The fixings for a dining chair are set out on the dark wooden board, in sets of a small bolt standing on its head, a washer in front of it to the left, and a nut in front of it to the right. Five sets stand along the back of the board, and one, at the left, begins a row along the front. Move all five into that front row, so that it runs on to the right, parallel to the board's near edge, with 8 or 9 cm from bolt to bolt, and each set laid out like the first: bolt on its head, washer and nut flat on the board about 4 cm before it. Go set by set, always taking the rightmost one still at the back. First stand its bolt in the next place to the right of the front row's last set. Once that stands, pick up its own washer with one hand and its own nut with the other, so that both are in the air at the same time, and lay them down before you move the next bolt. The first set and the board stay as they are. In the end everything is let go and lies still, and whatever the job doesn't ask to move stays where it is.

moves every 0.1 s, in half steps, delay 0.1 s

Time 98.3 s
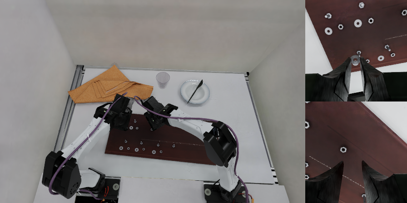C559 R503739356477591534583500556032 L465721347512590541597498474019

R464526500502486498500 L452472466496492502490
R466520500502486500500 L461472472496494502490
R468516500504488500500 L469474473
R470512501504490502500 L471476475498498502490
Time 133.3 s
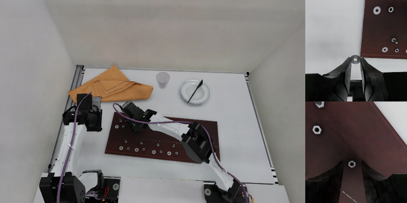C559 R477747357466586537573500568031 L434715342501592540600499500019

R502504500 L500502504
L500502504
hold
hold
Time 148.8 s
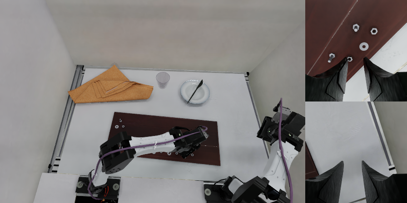C559 R630711337522577559593501464031 L537736324533591525559500420031

L406476553504472498500
L416472554508474494500
L421466558510474492500
L423462560512474491500
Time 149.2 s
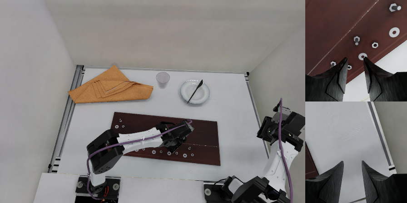C559 R630711337522577559593501464031 L523737330528592528568501427031

L423464562512474491500
L419468560512474493500
L417472558510474494500
L417472558510474496500
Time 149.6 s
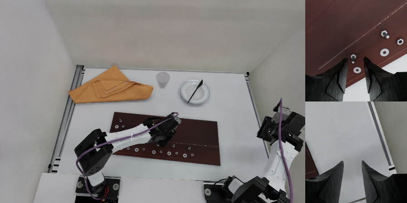C559 R630711337522577559593501464031 L511736337527590533577500436031

L419472556512476495500
L418472554512478495500
L416474552512480495500
L416474554510480496500
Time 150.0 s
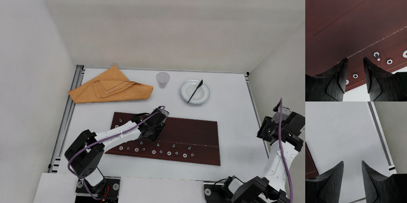C559 R630711337522577559593501464031 L499736345524589539585501447031

L416476554510480496500
L418476552510482496500
L418478548510482498500
L420476548508484498500
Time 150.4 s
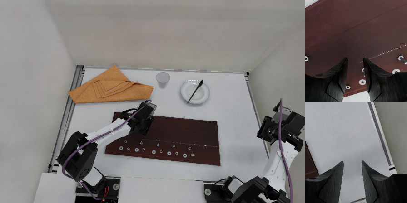C559 R630711337522577559593501464031 L486736352519588543591501458031

L420476548508484496500
L420478548508484496500
L418480546508482496500
L420480544510484498500
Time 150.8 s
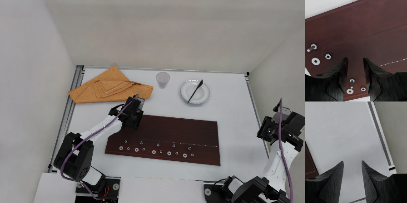C559 R630711337522577559593501464031 L473735359515587547595500468031

L420480546510484498500
L422484544510484498500
L428486541510486498500
L445490533508490498500
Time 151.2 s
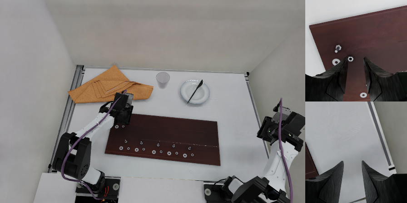C559 R630711337522577559593501464031 L461735366511585551598500479031

L463504522504494498500
L477516515
L480526511500498500500
L482524509
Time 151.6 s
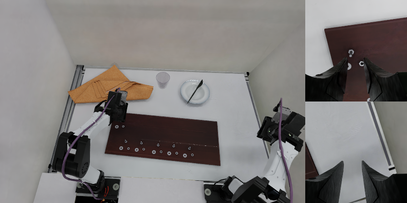C559 R630711337522577559593501464031 L457737368511584552598499482031

L486518509
L488512509
L490512508
L490514504
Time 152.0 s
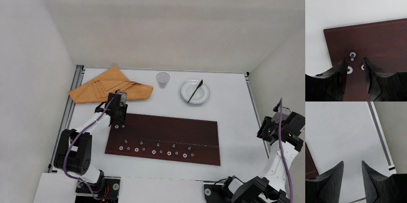C559 R630711337522577559593501464031 L457740369511584553598499482031

L490514504
L490512504
L490506506
L490502506
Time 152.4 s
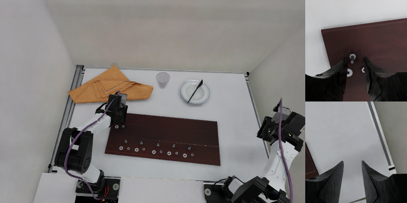C559 R630711337522577559593501464031 L457743369511584553598499482031

L490498504
L490498504
L490498502
L490498502
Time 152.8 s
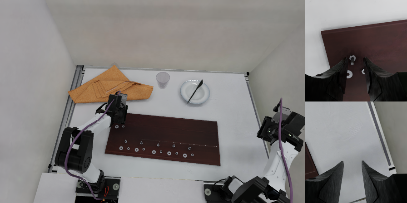C559 R630711337522577559593501464031 L456743369511584553598499482031

L490498500
L494498500
hold
hold
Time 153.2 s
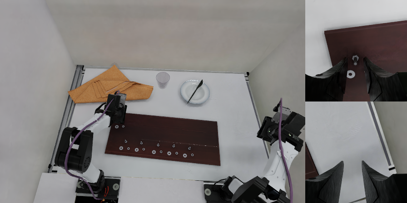C559 R630711337522577559593501464031 L455743369510584553598499482031

hold
L500498500500500500469
L502498500500500500469
L500498500500500500481
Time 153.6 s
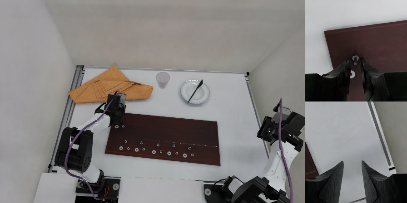C559 R630711337522577559593501464031 L455743369510584553598499482003

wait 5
L502482500
L502464498
L522444491500504500498
L540426490504510500498
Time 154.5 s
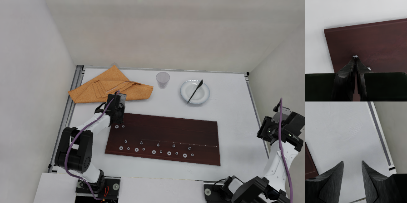C559 R630711337522577559593501464031 L455742368510586551598499482003

L565426485506516498498
L583438478506520498498
L587462470504520500498
L587476468502518500498
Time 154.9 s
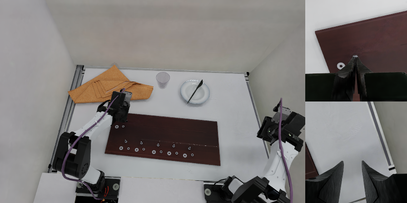C559 R630711337522577559593501464031 L466734365516585550595499470003

L587480470504516500498
L587478476506514498498
L587476480508514498498
L589478480508514498498
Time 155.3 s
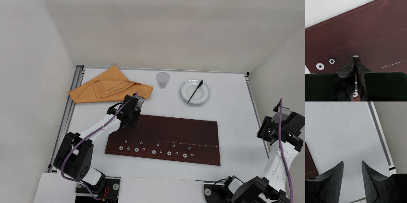C559 R630711337522577559593501464031 L479734359522586547591499458003

L589482480506514498498
L589488480504514498498
L587494478502514498498
L587494478502514500498
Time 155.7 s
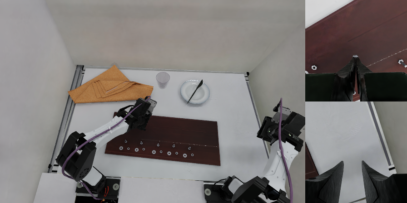C559 R630711337522577559593501464031 L493732355529585545585499447003

L589492476504514500498
L593490476504516498498
L591492476504516498498
L591492476502516498498
